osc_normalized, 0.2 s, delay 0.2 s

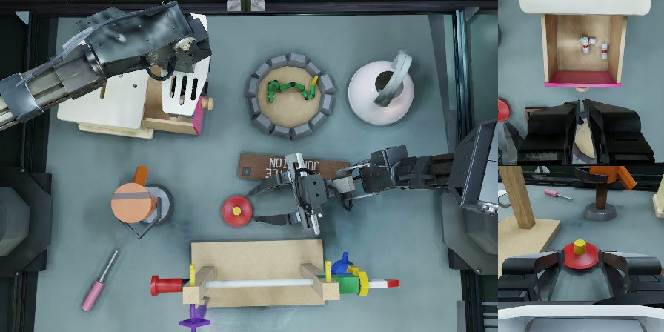R 25 -17 35, -21 95 -25, 98 21 -1, 37. L 217 79 156, 0 4 -100, 99 -12 -1, 2. Camera 2 -8 858, 12 0 -99, -1 -100 0

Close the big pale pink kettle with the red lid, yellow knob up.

[-0.012, 0.052, -0.011, 0.000, 0.000, 0.000, -0.21, -0.016, -0.097, -0.156, 0.000, 0.000, 0.000, 0.96]
